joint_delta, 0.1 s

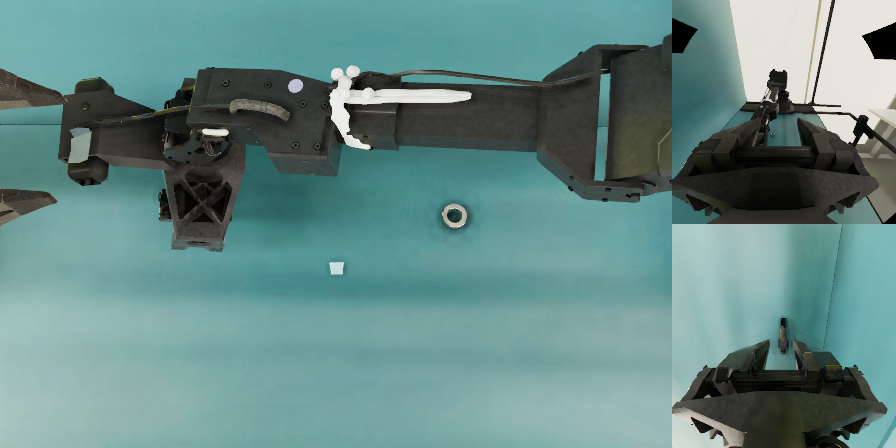R joints -6 48 -36 2 64 -9, 72 130 33, 1 23 -97, 100 1 1, 40. L joints 0 -55 69 -1 -18 1, 6 181 318, 3 -100 7, -100 -3 1, 63. Camera -187 -6 799, 29 0 -96, 1 -100 1

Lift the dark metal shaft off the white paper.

R498515502502497497498
